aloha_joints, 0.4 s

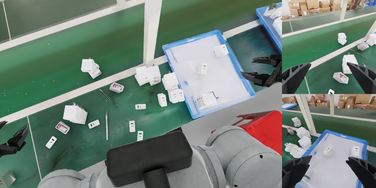R joints -144 -45 164 -101 33 28 79, 263 -482 233, 66 47 -58, 53 -84 -8, 79. L joints 141 -61 -167 -128 -29 47 -69, 250 411 248, 74 -30 -60, -36 -93 3, 79. Camera 77 7 823, 30 -7 -95, -24 -97 0
[2.458, -1.065, -2.919, -2.236, -0.508, 0.817, -1.211, 1.00, -2.513, -0.782, 2.858, -1.766, 0.584, 0.494, 1.379, 1.00]

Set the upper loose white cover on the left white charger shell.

[2.458, -1.065, -2.919, -2.236, -0.508, 0.817, -1.211, 1.00, -2.321, -0.840, 2.491, -1.850, 0.558, 0.533, 1.390, 1.00]
